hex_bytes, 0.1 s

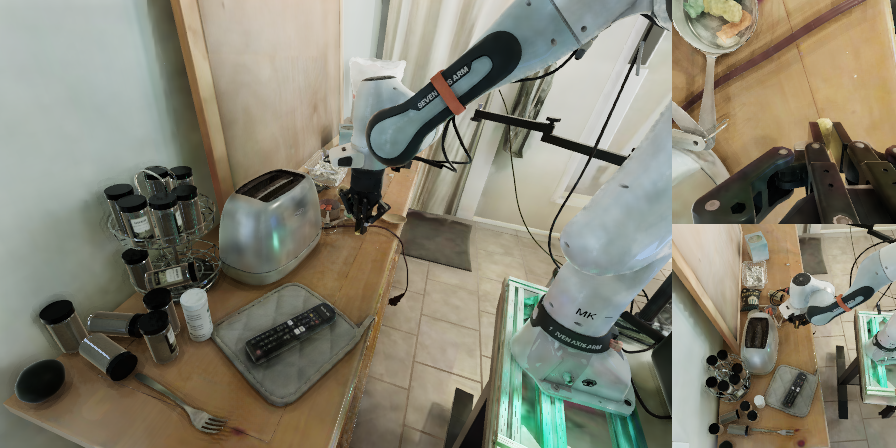R 86 446 675, 0 100 0, 79 0 -62, 12. Camera 795, 3 54 84, 100 -5 0

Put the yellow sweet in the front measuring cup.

8567AB803801800881FFF
